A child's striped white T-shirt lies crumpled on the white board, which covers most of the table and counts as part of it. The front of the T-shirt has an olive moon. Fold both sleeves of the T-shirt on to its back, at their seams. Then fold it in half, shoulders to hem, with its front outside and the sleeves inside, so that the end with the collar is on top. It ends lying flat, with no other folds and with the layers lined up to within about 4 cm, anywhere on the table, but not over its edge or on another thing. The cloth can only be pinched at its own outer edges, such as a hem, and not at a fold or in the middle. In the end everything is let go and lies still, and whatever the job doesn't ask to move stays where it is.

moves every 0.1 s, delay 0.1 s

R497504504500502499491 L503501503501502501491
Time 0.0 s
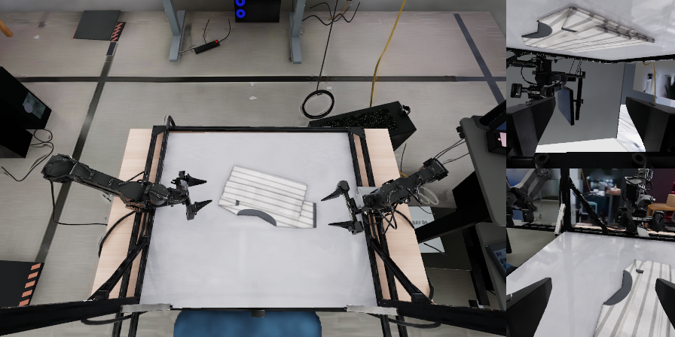C565 R562713311403513480480499598080 L461732336590528534463507593080

R494508508501503497491 L507502505502504502491
R493510510501504496495 L509502505502506502494
R493510509501504496500 L509503505502505502500
R492509508501504496500 L509503506502505502500
R492510509501504496500 L509502505502505502500
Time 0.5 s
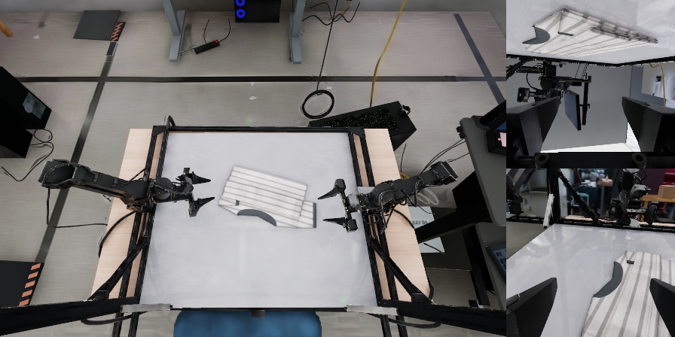C565 R559717315403519487486499599072 L464734339590531529468504595072

R494508508501503497500 L507502505502504502500
R494508508501503497491 L508502504502505502491
R493509508501503497491 L508503505502505503491
R493510509501504497494 L509503506502506503494
R493509509501504497500 L509503506502505503500
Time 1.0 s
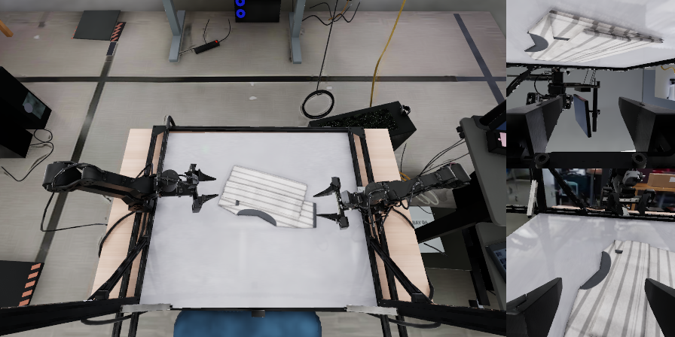C565 R556722319403524493492498600063 L468736341591535522476500597063

R493510509501504496500 L509502506502505502500
R493509509501504496500 L509503505502505502500
R494507507500503497500 L507502505501504502500
R494507507500503497491 L507503504501505502491
R493509509501503497491 L507503505502505502491
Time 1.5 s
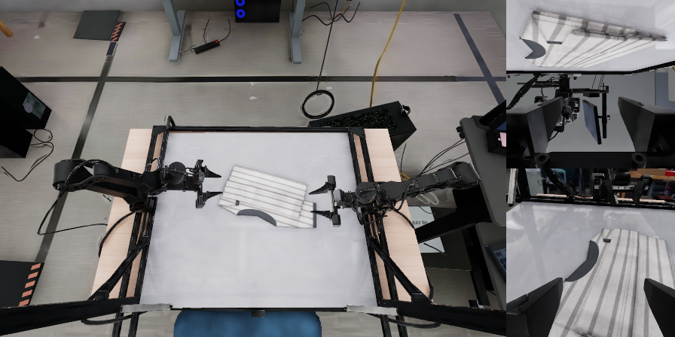C565 R553726324405531501499497600059 L473737344591539515485497599059

R492510509501504496495 L508503506502505502494
R493510509501504496500 L508503506502505503500
R493509509501504496500 L508503505502506503500
R493509510501504497500 L508503505502506502500
R493507507501503498500 L507503504502504502500
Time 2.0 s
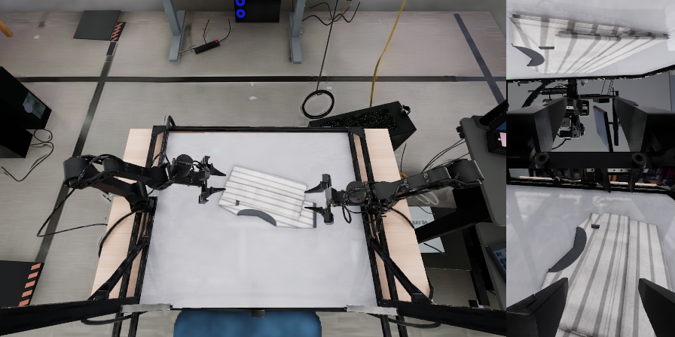C565 R550732328408538507505495600054 L476739347591542509493493600054

R494507507501504497491 L507503504502504502491
R494508508501504496491 L507503504502506503491
R494509508501505496494 L506503505502506503494
R495508507501504496500 L506502504502505502500
R495506507501504497500 L505503504502504502500
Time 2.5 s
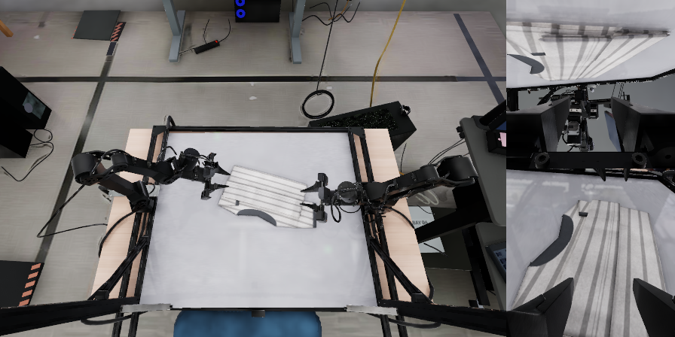C565 R547736332411544514511492599045 L480740350589545503502490599045

R495506507501504497500 L504503503502504502500
R496505504500503497500 L504502502502504502500
R497505504500503498500 L503503502501504502500
R498506503500502498500 L502505501501503502500
R498505503501502498500 L502505501501503501500
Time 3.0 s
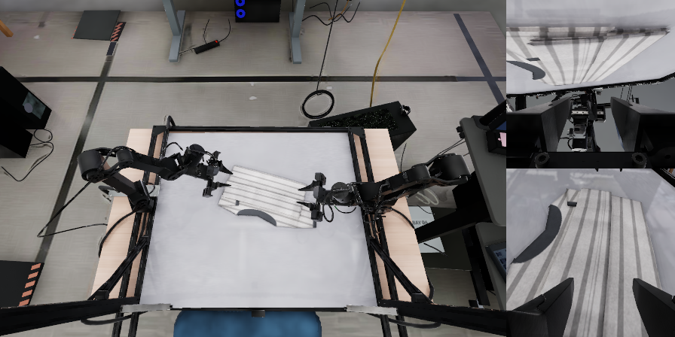C565 R545739334415548519516490598045 L482742351588548498509487599045

R499505502501502498500 L502505501501503501500
R499504501500502498500 L502504501501503501500
R499504501500502499500 L502504501
R499504501500502499500 L502504501501502501500
R499504502501502499500 L501503501
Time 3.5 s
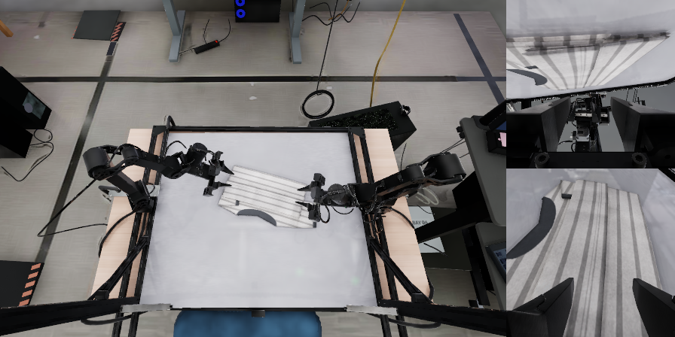C565 R545742335417551522519489597045 L483744351587549495513486598045

R499504501500502498500 L502502501501502501500
R499504501 L501503500
R499504501500501498500 L502503501500502501500
R499504502501501499500 L501504501501503501500
R499504502501502499500 L502503501
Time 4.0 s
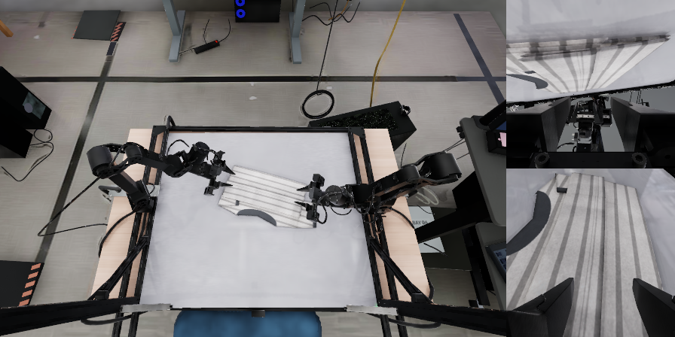C565 R544744336419553525522488597045 L483745352586551493517485598045

R499504501 L501504500501502501500
R499503501500502498500 L501504500
R499502501 L501502501
hold
hold
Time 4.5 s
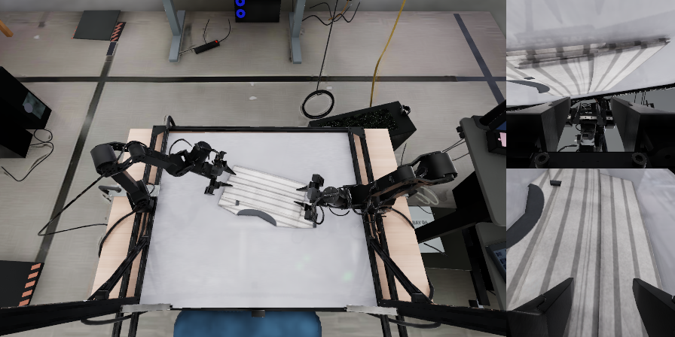C565 R544745337421555528524486596045 L484747352585552491519484597045

hold
hold
R500502500 L500501500
R500503499 L500503500
R500504500 L500504500
R501505500 L500505499
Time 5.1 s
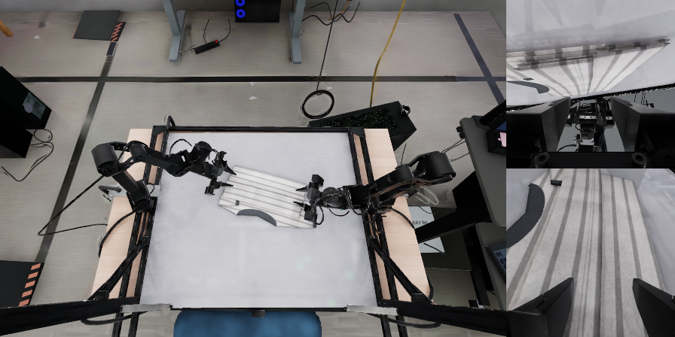C565 R544746336421554527524486596045 L484747352585552491519484597045

R500504500 L499505500
R500504500 L500504500
R500504501 L500504500
R501504501 L500505499
R500504500 L500505500
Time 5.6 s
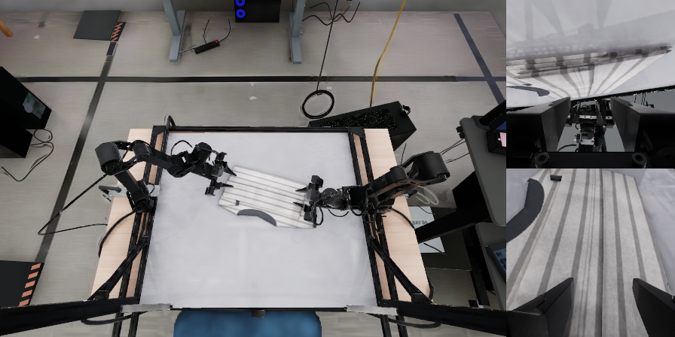C565 R544748336421554528524486596045 L484749352585552491519484597045

R500504499 L499504500
R501504500 L499504500
R501504500 L499505499
R500504500 L500505499
R500504500 L500505500
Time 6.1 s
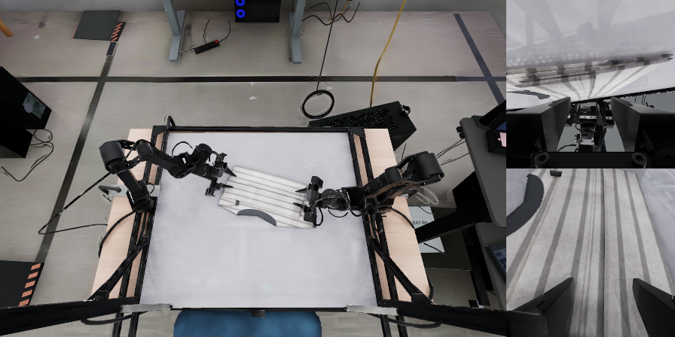C565 R544750336421554527524486596045 L484751352585552491519484597045

R500504500 L500504500
R500504500 L500504500
R500504500 L500505499
R500504500 L499505499
R501505500 L499505500
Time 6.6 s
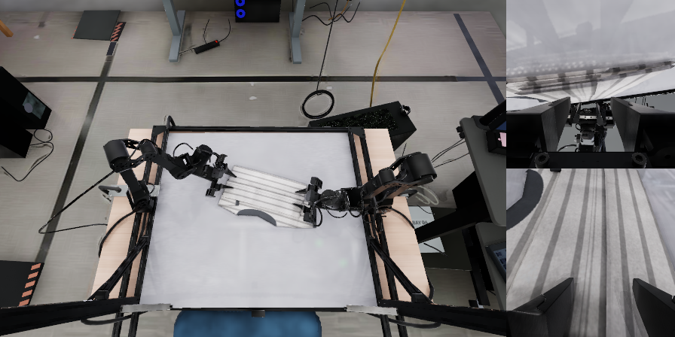C565 R544752336421554527524486596045 L484753352585552491519484597045

R501504500 L499505500
R500500500 L500500500
R500500500 L500500500
hold
hold
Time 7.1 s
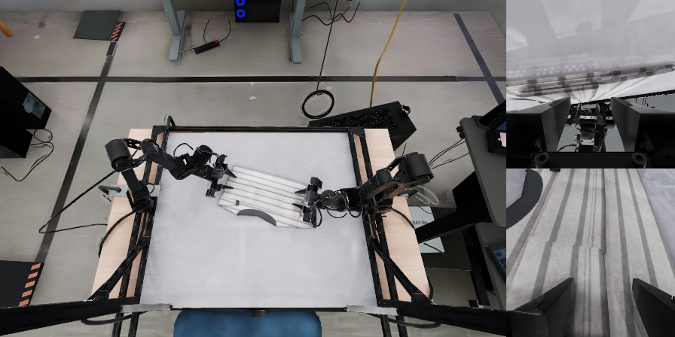C565 R544752336421554528524486596045 L484754352585552491519485597045

hold
L500503500
L500504500
L500500500
L500500500
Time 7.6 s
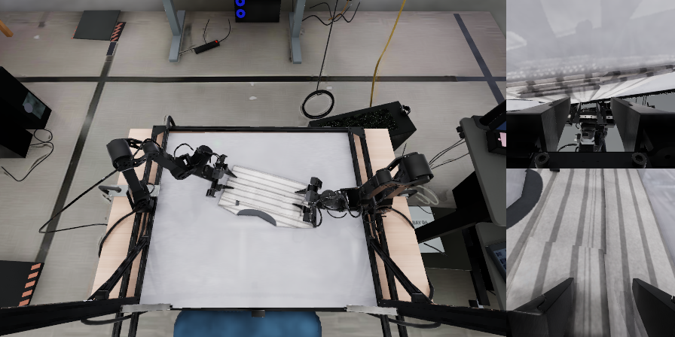C565 R544752336420554528524486596045 L484754352586551491520484597045

hold
hold
R500501500500500500472 L500501500500500500471
R500502500500500500472 L500501500500500500471
R500502501500500500466 L500501501500500500466
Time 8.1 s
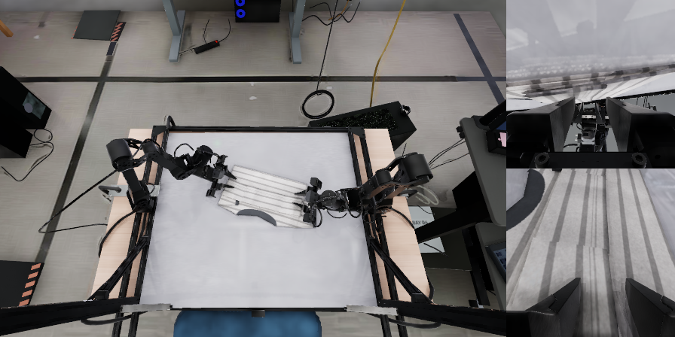C565 R544753336420554527524487596027 L484754352585551491520485597027

R499501500500500500480 L500501500500500500480
R499500498500499500489 L500501499500500500489
R499499499500500501489 L500500499500500500489
R499500499500500500489 L499501499500500500489
hold
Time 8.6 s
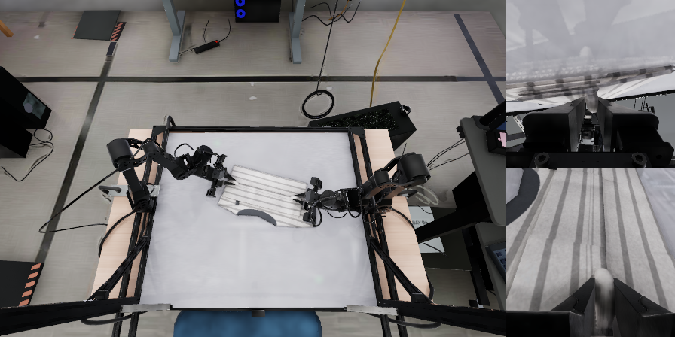C565 R544753337421554529525486596012 L484754353585551492519484597012

hold
hold
hold
hold
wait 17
R500486498508499499490 L500486497508500498490
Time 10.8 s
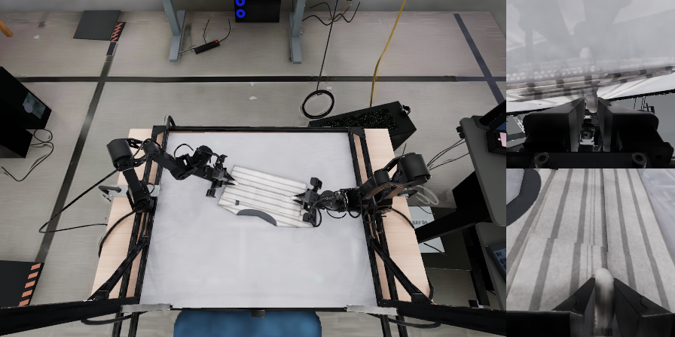C565 R544753337421554528525486596012 L484754353586551492519484597012

R500472497516499498490 L499473494516500497490
R500465496521498497490 L499467493520499496490
R499463495521498497490 L498466493520499496490
R498461491520498497490 L497464488519499496490
R498459489520499497490 L497461485519498496490
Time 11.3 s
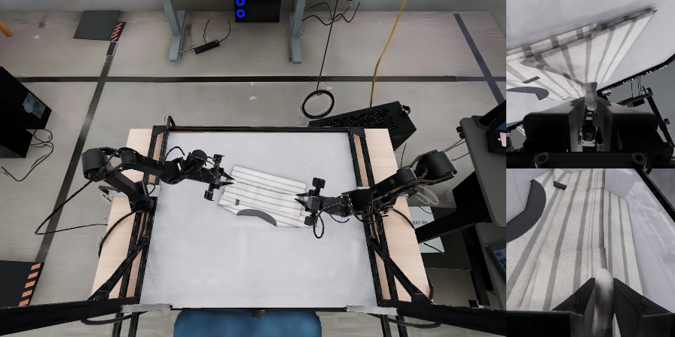C565 R543737333422547541518455588012 L484739349588547507518454587012

R497454485520498498490 L497457479519497495490
R497452482519497497490 L496455475519497495490
R497451478518496497490 L496452471518497496490
R497450476517496497490 L496450468517496496490
R497450474515496498490 L495449467515496496490
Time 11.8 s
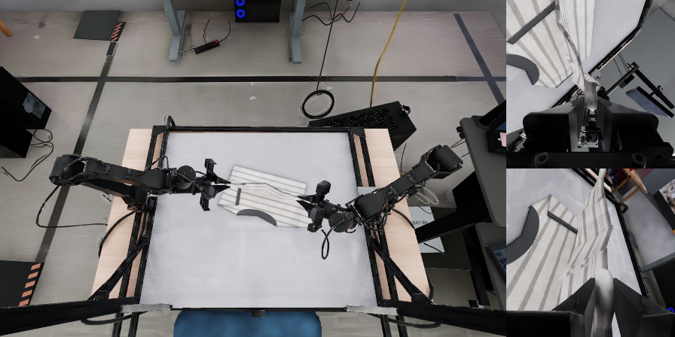C565 R541717324421537549511431571012 L482719337590538522512429570012

R497451475514496497490 L495450466514496496490
R497450476513496497490 L495450467512496496490
R498449477513496498490 L494449469512496496490
R499448479512497499490 L494448473511496497490
R499447480511498499490 L494448474510497498490
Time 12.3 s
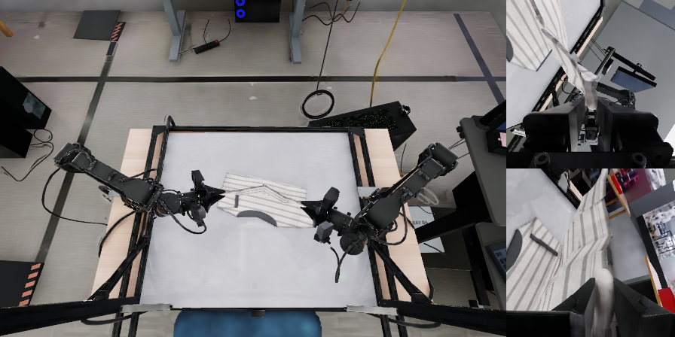C565 R539692311418529550503415553012 L480693321590525535504414551012

R500447482509498499490 L495448475509497499490
R500447483509498499490 L495446476509497499490
R501446484508498500490 L494446479508497499490
R501445485508498500490 L494445481507497499490
R501445487507498500490 L494445482507498499490
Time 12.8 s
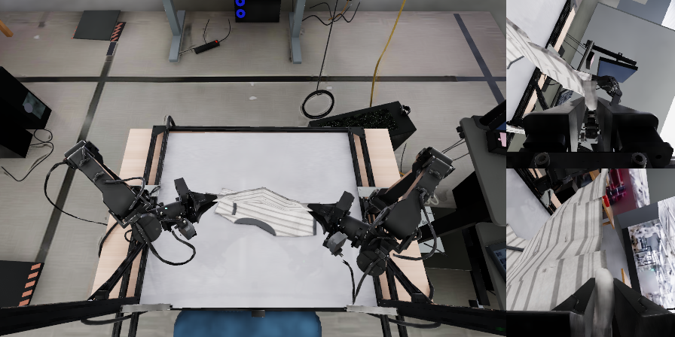C565 R539663300416521551500408538012 L478663307589516543501406535012

R501445487507498499490 L494445481506498499490
R502445487506498500490 L494445481506498499490
R502445487505499500490 L494445482505498499490
R501466493 L496467490503499499490
R501488499 L499489497
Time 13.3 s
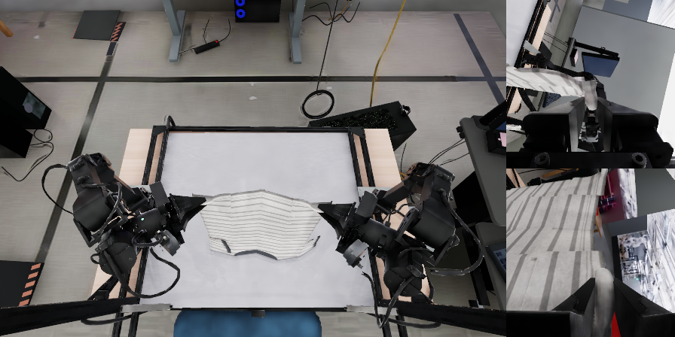C565 R539639293415517550498405530012 L476639298588511546499403526012

hold
hold
R501498501
R501499501
hold
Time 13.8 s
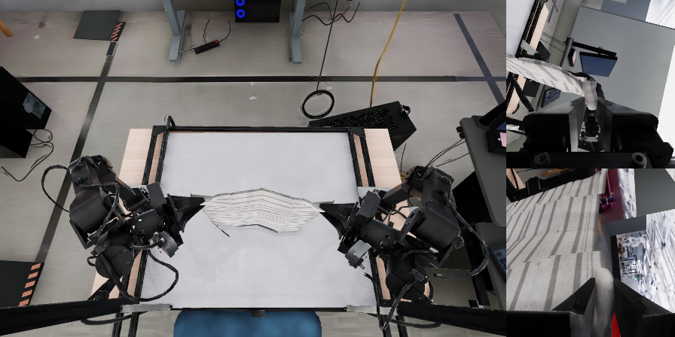C565 R539638293415517550497404529012 L476639297588511546499403525012

hold
hold
hold
hold
hold
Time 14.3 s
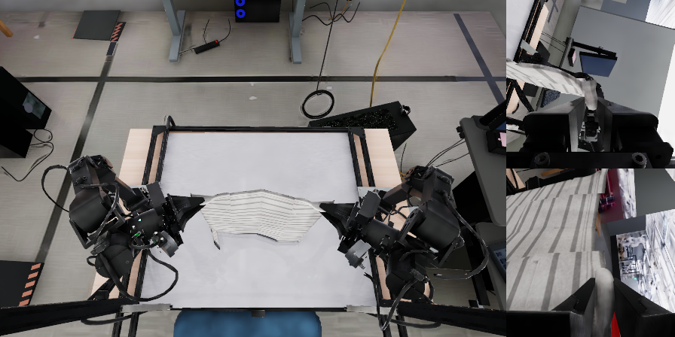C565 R539638293415517550498404529012 L476638297588511546499403525012

hold
hold
hold
hold
hold
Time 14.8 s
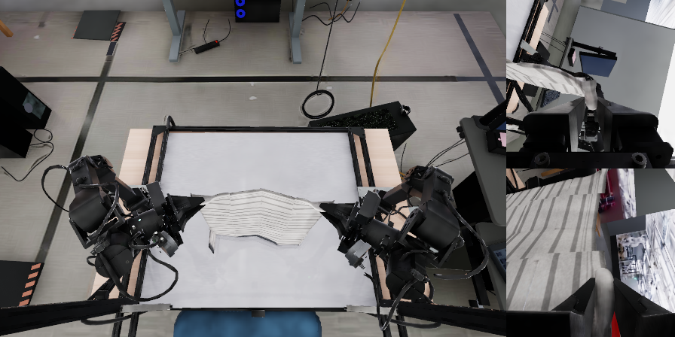C565 R539638293415517550498404529012 L476638298588511546498403525012

hold
hold
hold
hold
hold
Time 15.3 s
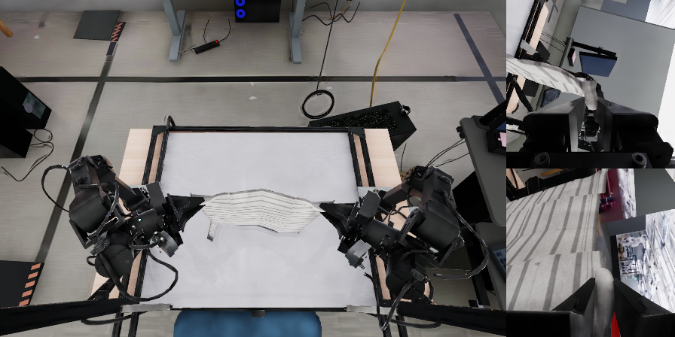C565 R539638293415517550498404529012 L476638298588511546498403525012

hold
hold
hold
hold
hold
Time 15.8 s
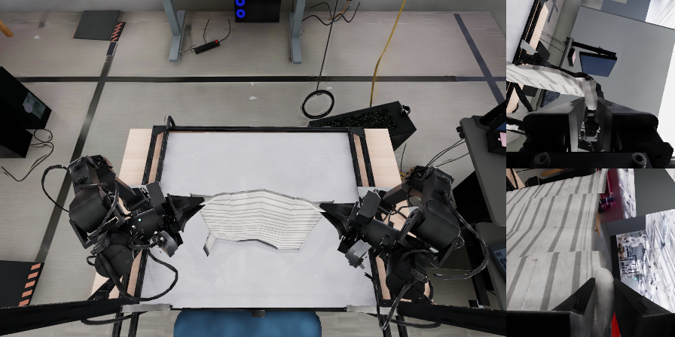C565 R539638293415517550498404529012 L476638298588511546498403525012

hold
hold
hold
hold
hold
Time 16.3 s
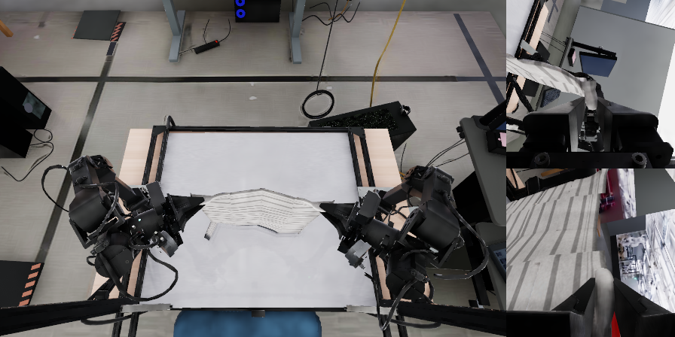C565 R539638293415517550498404529012 L476638298588511546498403525012

hold
hold
hold
hold
hold
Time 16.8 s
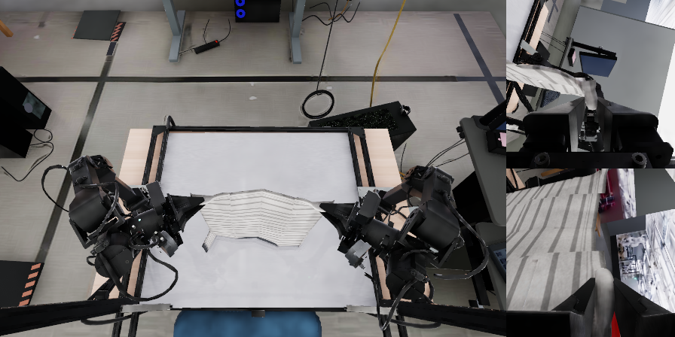C565 R539638293415517550498404529012 L476638298588511546498403525012

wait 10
R500504495501499500490 L499504496501499500490
R500507491501498500490 L499508491
R500509489502498500490 L500510488503500500490
R500509489502499501490 L500510488503500500490
R500509489502499501490 L500510489503500500490
R500510489502498500490 L500509489502499500490
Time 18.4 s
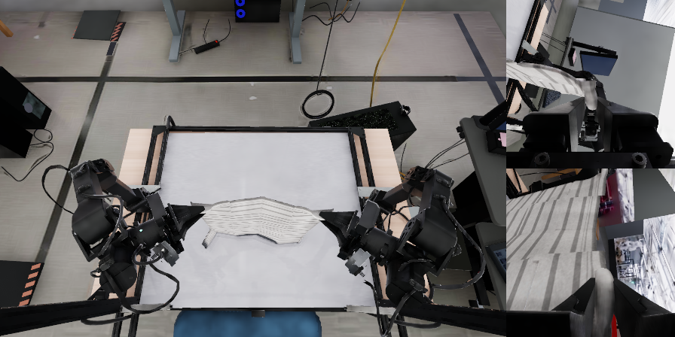C565 R539643288414515549498403526012 L475643293588509547498402522012

R500508491 L501508490502499500490
R500508490502498500490 L500508490502500500490
R500507489 L500508488
R500508487501498501490 L500508486501501500490
R500508488 L500508487
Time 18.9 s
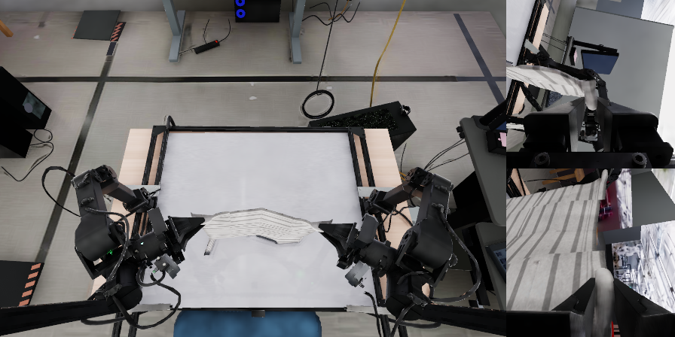C565 R539647282412514546497403524012 L476647287588508547498402519012

R499507487500498501490 L500508488501501499490
R500506489500498501490 L500507489
R499507489500498501490 L500507489501501500490
R500504494 L500504493
R500503494500498500490 L500504494501501500490
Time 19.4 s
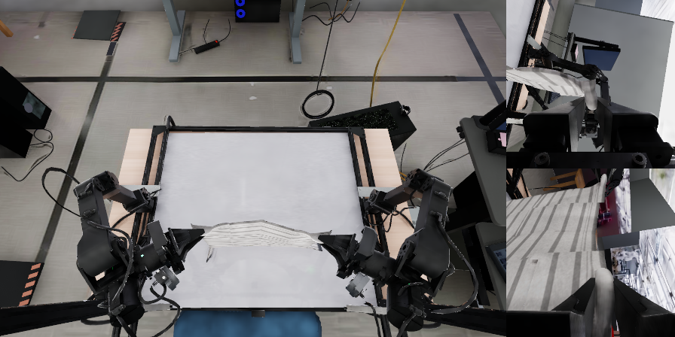C565 R539650277411512543498403524012 L475650282589507546498402518012

R500503493 L500503493500502499490
R500504492 L500504492
R501504493500499500490 L500504492
R500503494500498500490 L500504494
R500502494 L500503495501501500490
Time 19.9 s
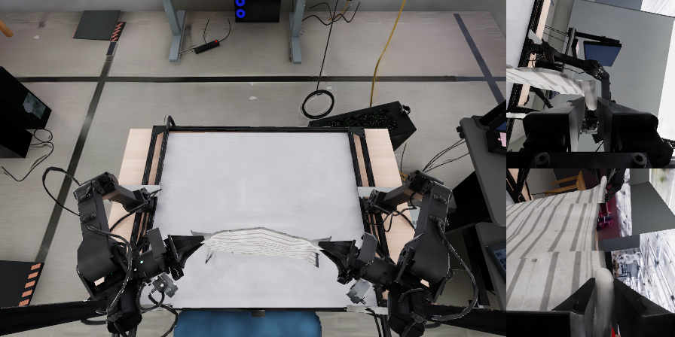C565 R539652274410512542498403524012 L475652278590506544498402518012

R500502495 L500502495
R500502496499499501490 L500502495
R500502495 L500502496500501500490
R500502495 L500503496
R501502497 L500502495
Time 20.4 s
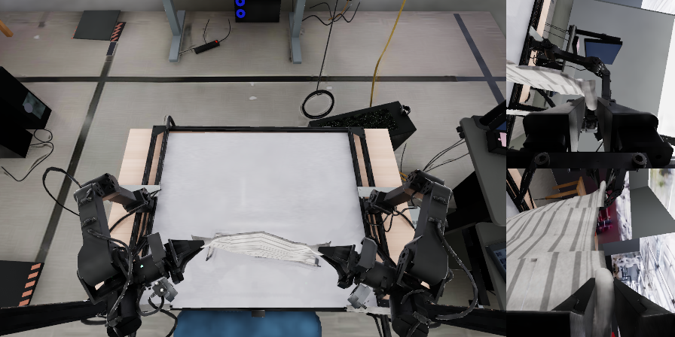C565 R539653271409512540498403524012 L476653276590506542498402518012

R500502496500499500490 L500502496
R500501496 L500502497500501500490
R500502496 L500502496
R500502496 L500503496
R500502496500499500490 L500502497
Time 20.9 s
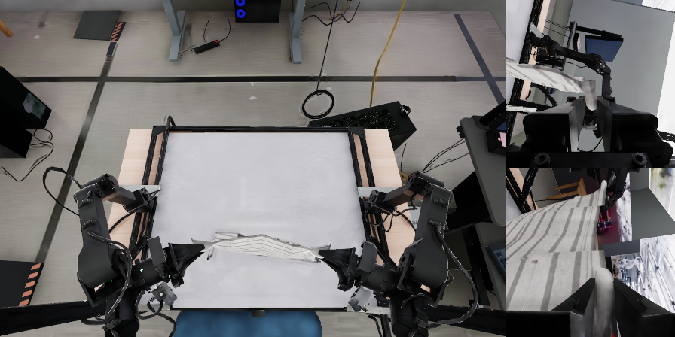C565 R539654269409512539497403524012 L475654274591506541498402518012

R500501496 L500502496501501500490
R500502496500499501490 L500502495
R500501498 L500502497
hold
hold
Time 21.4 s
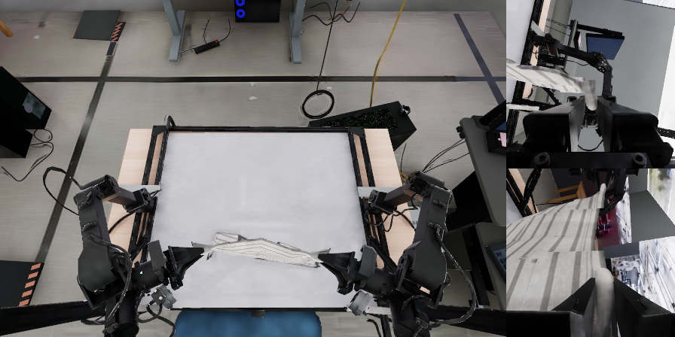C565 R539655268408511538498403523012 L475655272591506540498402518012

hold
hold
hold
hold
hold
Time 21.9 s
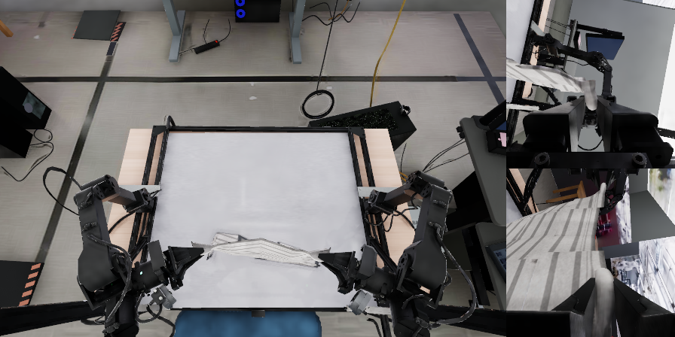C565 R539655268408511538498403523012 L475655272591506540498402518012

hold
hold
hold
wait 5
R500480491501498500490 L500479492502503499490
R500458483501496500490 L500458483503506498490
